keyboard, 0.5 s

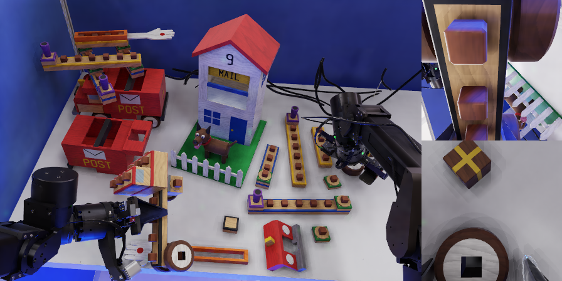R 361 680 555, 39 87 31, 64 -2 -77, 65. L -82 577 353, 84 39 37, -52 79 32, 31. Camera 701, 2 73 68, 100 -3 0

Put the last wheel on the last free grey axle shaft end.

R> d1 f3 w1 x56 L> x31
